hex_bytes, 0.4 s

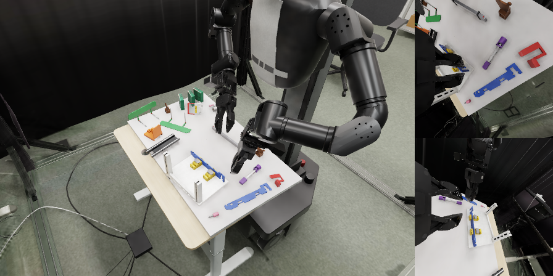R 71 802 864, -10 50 -86, -68 60 42, 41. L 104 877 705, -33 94 -3, -13 -8 -99, 16. Camera 964, 0 70 72, 100 0 0

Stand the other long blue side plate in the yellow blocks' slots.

8008008008008008008D49D78E879B6F77404CD7FE
